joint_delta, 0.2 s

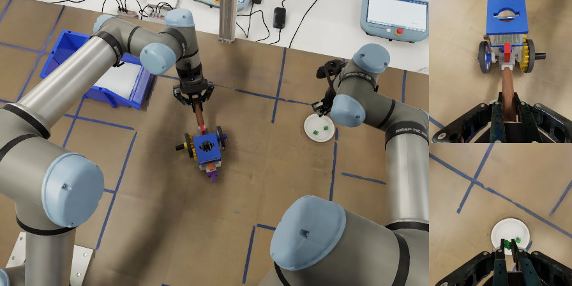R joints 77 -55 79 -115 -89 -43, 715 -397 104, -1 1 -100, 49 -87 -1, 15. L joints -102 -138 -57 -94 75 146, 642 22 99, -38 -20 -90, -42 91 -3, 23. Camera 256 -122 972, 30 7 -95, 22 -98 0

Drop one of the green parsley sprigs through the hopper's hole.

R504480493523499505485 L500500500500500500477
